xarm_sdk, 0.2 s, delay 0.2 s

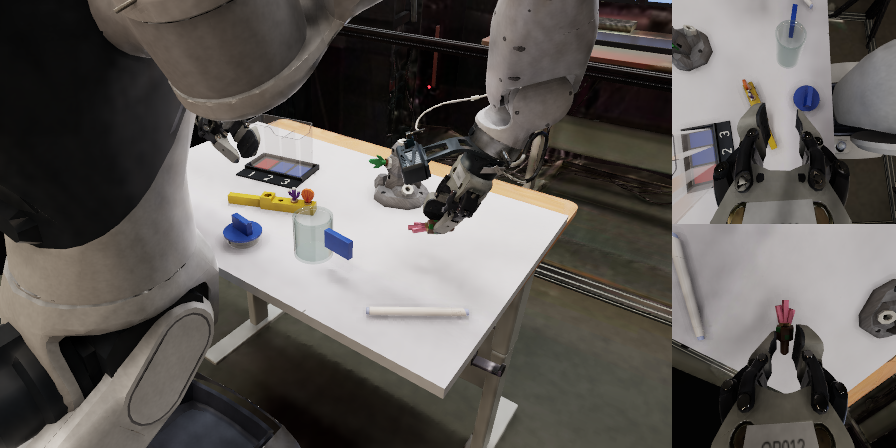R 394 -245 61, -17 37 -91, 77 63 11, 22. L 301 88 124, -4 -75 -66, -100 -2 8, 36. Camera -253 -539 490, 67 52 -53, 61 -79 0
right.set_servo_cartesian([393.6, -244.6, 61.5, 173.0, -22.9, 132.2])
right.set_gripper_position(145)
left.set_servo_cartesian([300.6, 87.9, 124.3, 173.4, -48.3, -84.2])
left.set_gripper_position(239)

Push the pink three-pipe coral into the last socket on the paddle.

right.set_servo_cartesian([398.2, -205.3, 75.6, 164.3, -26.7, 127.4])
right.set_gripper_position(0)
left.set_servo_cartesian([349.2, 106.3, 161.4, 166.4, -52.1, -70.1])
left.set_gripper_position(205)
